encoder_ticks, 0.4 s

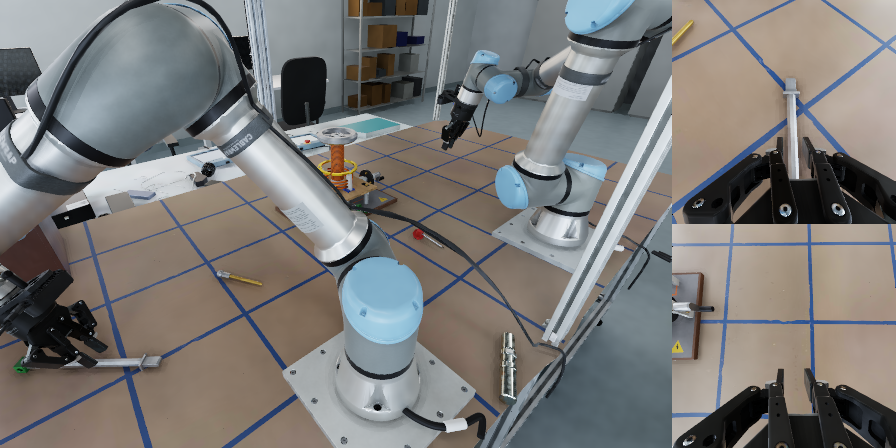R joints 60 -103 133 -135 -82 -30, 440 -426 157, 26 1 -97, 3 -100 0, 29. L joints -31 -124 -88 -87 93 185, 369 760 34, -30 -40 -87, -79 61 0, 29. Camera -235 641 579, 66 -52 -54, -63 -78 -1
2733,882,3560,514,1120,1707,29,1694,633,1046,1062,3107,4156,29

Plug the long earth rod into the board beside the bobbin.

2733,882,3560,514,1120,1707,28,1696,634,1030,1079,3108,4158,30
